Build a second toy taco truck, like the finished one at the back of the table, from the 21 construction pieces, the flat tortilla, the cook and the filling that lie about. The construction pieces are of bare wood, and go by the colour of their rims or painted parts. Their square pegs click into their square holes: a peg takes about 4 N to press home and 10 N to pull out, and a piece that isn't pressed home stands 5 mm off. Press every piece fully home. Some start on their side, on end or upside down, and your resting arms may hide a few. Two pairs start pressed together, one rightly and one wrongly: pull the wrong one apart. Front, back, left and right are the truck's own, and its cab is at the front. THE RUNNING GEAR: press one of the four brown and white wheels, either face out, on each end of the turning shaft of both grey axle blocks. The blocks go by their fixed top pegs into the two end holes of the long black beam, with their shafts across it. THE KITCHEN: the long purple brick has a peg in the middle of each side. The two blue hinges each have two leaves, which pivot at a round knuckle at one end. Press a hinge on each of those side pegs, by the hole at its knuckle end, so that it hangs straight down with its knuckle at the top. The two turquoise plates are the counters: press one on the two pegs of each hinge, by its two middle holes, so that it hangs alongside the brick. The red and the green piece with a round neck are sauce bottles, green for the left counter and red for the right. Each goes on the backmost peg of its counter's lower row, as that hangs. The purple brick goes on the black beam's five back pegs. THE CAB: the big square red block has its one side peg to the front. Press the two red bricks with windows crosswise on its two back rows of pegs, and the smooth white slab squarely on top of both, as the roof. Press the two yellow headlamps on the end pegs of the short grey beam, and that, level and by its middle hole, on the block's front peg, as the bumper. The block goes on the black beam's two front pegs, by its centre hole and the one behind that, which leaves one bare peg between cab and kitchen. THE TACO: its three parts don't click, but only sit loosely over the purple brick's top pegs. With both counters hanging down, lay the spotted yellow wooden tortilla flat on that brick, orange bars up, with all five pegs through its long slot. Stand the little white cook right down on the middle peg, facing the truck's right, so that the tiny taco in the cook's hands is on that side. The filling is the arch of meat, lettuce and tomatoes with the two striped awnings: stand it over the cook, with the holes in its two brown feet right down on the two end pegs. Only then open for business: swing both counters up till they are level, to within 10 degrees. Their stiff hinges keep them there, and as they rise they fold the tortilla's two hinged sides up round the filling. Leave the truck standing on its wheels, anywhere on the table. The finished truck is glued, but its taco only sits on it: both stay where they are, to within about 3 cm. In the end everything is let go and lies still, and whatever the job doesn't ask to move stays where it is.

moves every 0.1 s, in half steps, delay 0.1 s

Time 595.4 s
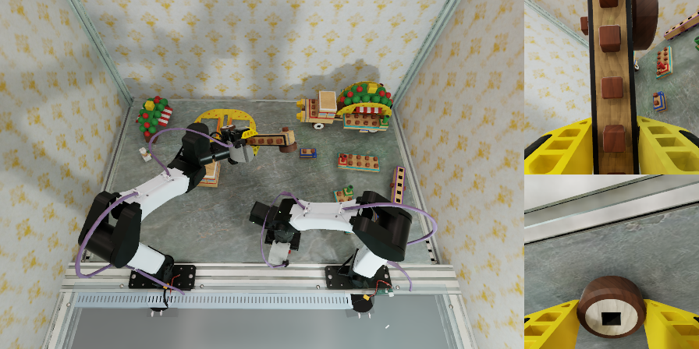C561 R519736316502600500403502524051 L499674378591512540517576437031

R500456500 L516546476561532511490
R502448499 L511554476561532511490
R525440487502506504490 L506554474559530510490
R548436475503512501490 L504552472556528509490
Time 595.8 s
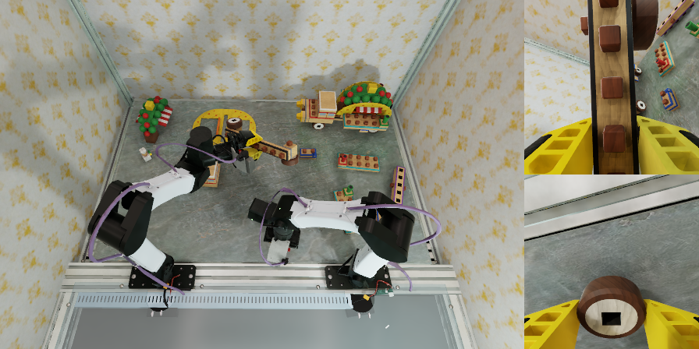C561 R518731317501600500403501524051 L502680377595509531506590458031

R556446472503514501490 L500542474548524506490
R556448478504526498490 L495546474550524505490
R557450487504538494490 L491554473552524506490
R553440502507548495490 L486566471557524506490
